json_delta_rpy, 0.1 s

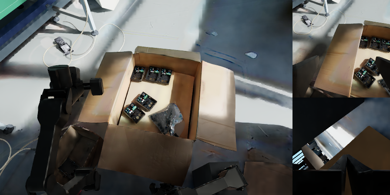R -5 -70 71, 58 -66 -48, 17 68 -72, 0. L 355 304 481, 79 -1 -62, 1 -100 2, 86. Camera -48 50 1061, 48 0 -88, -3 -100 -2

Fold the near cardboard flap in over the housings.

{"right": {"position": {"x": -3.5, "y": 2.5, "z": 13.7}, "rotation": {"roll": 2.4, "pitch": -0.4, "yaw": -0.1}}}
